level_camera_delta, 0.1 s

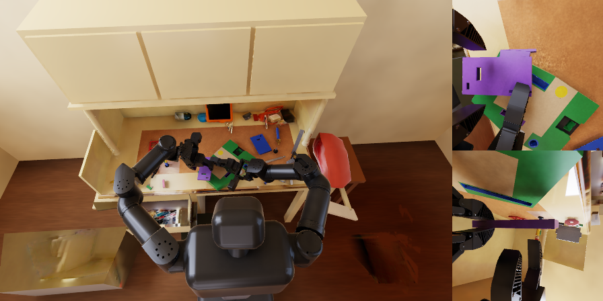R -94 1154 704, -89 18 42, -24 -97 -9, 12. L -134 1142 640, 24 97 9, 96 -22 -17, 86. Camera 1249, -1 83 55, 100 1 0

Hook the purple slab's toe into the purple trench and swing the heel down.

R500500500500500500488 L492469497500500500500
